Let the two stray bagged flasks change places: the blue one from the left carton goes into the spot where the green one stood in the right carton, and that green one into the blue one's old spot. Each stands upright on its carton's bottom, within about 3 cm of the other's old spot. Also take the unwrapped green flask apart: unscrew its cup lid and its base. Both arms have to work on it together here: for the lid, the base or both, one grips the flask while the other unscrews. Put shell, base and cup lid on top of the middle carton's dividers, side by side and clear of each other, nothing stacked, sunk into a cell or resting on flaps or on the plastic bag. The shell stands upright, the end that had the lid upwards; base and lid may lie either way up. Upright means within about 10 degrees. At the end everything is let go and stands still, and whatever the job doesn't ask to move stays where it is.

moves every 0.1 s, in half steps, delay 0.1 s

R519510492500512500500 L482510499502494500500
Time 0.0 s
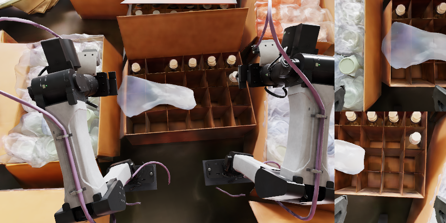C571 R568632330495588548599500511090 L442630321496586552600500508090

R538520483498522502500 L464520497502488500500
R575542466496544504500 L428540494504476502500
R600552452498562504500 L404546494510470505500
R619562442498576504500 L382554494513464507500
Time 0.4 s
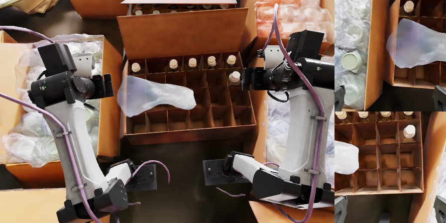C571 R579640324503590544599502488090 L431639319488587548597500523090

R628566436498582502500 L369556501517460509500
R626574428498584502500 L361560507519460510500
R619582417498586502500 L357566510521460512500
R600582410498580500500 L361570513519460512500
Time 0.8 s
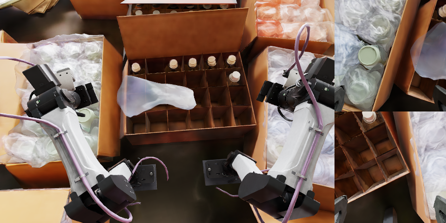C571 R597652312517592536587503451090 L412650316476585547590501544090

R584576407500574498500 L364576515519462512500
R570576401500570496500 L368576515519462512500
R565580393500568496500 L364578513519460514500
R558586384498568496500 L363582511517458515500
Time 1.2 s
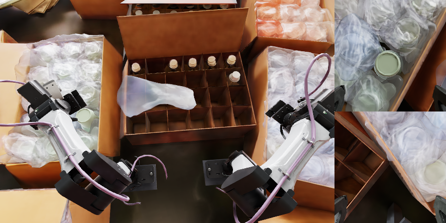C571 R609669292528593522557502418090 L392670316465582544578500562090

R554590378498566496500 L361584509517458515500
R550584386496560496500 L367578505515458515500
R549576394496556496500 L375568502515460515500
R543554421497540494500 L400544502515468515500
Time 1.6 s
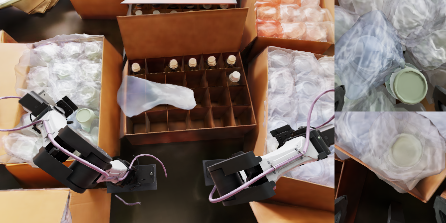C571 R614682275532594510527501404090 L377684316456581540566499575090

R537542441497528494500 L420528501513474515500
R525522470498514494500 L448508502509482513500
R515510485498506494500 L466498501505488508500
R506504495 L480496498503492506500
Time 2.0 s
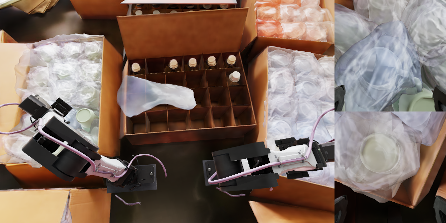C571 R618687268535594506515500401090 L369688316449576539560499580090

R502504494 L484498497502494504500
R498504494 L486500495
R497504494 L491502493
R497506494 L491504493
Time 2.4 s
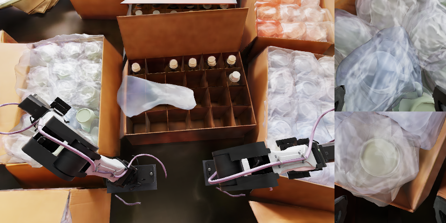C571 R619687268536593506515500401090 L368688317448575540559499580090

R495506494 L491504493
R497506494 L491504493
R495506494 L491504493
R495506494 L491504493
R495506494 L491504493
R495506494 L493504493
R495506494 L494504496
R496504496 L496500498
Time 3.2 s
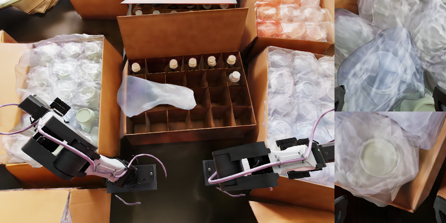C571 R619687268536593506515500401090 L367688316447575538558499582090

R496502496
hold
hold
R503518506500496500500 L498510500500488500500
R509538513500494500500 L498522502500478500500
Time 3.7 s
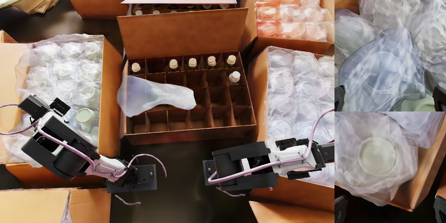C571 R619688267536593505515500401090 L367688316446575538557499582090

R516570523500490500500 L502544504500456500500
R527588534500486498500 L505560508500440500500
R537590537500486494500 L507572507500426500500
R547582536503488488500 L502574500500416502500
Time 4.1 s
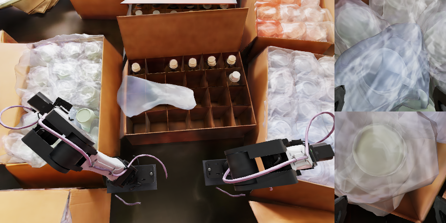C571 R618705270528596506521500402090 L368700317440578520532501595090

R556568529503492484500 L490564495502422506500
R558558523503494482500 L482550497503430508500
R564538523503496482500 L477548492503450508500
R566528523503496486500 L473554490502468506500
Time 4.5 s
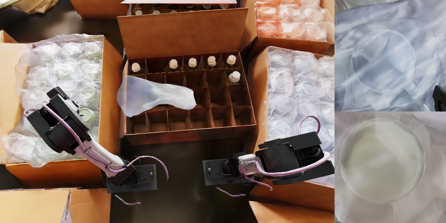C571 R623715272531595506522499403090 L367710318436577502504501600090

R562516523503496490500 L463546491500482506500
R564510523503496492500 L452532498500492506500
R553498518503498490500 L438510501502494506500
R539494513501498490500 L434500503502498506500
